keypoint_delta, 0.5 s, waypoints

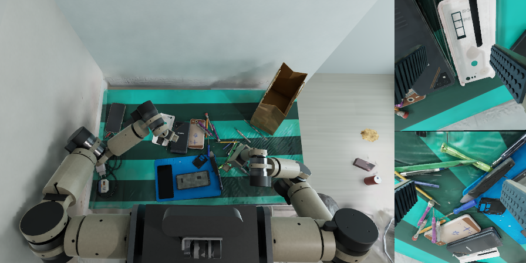R 153 1127 226, -18 97 13, -62 0 -79, 75. L -141 1145 346, -6 96 26, -90 -17 41, 61. Camera 1226, 1 95 30, 100 -1 0

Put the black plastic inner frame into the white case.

R503499500502501504496501497 L605533407554513505536491457
